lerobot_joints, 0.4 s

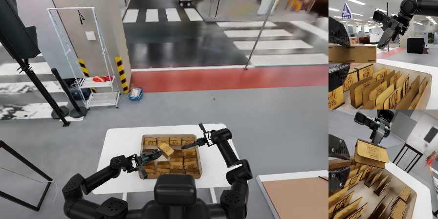R joints -52 -35 34 -70 -35 68 80, 486 -117 210, -11 93 -36, 57 -24 -78, 14. L joints -54 64 -81 -107 -32 -16 9, 460 45 210, 44 -87 -22, -11 19 -98, 34. Camera -98 42 1249, 69 -3 -72, -5 -100 -1
{"right_j1.pos": -51.6, "right_j2.pos": -34.5, "right_j3.pos": 34.0, "right_j4.pos": -70.0, "right_j5.pos": -34.9, "right_j6.pos": 68.1, "right_j7.pos": 80.2, "right_grip.pos": 14, "left_j1.pos": -54.0, "left_j2.pos": 63.9, "left_j3.pos": -80.8, "left_j4.pos": -106.9, "left_j5.pos": -32.2, "left_j6.pos": -16.4, "left_j7.pos": 9.2, "left_grip.pos": 36}

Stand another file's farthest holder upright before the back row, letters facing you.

{"right_j1.pos": -53.7, "right_j2.pos": -37.6, "right_j3.pos": 40.4, "right_j4.pos": -73.8, "right_j5.pos": -26.8, "right_j6.pos": 60.2, "right_j7.pos": 78.8, "right_grip.pos": 15, "left_j1.pos": -54.2, "left_j2.pos": 62.6, "left_j3.pos": -75.4, "left_j4.pos": -113.1, "left_j5.pos": -17.3, "left_j6.pos": -5.8, "left_j7.pos": -12.9, "left_grip.pos": 22}
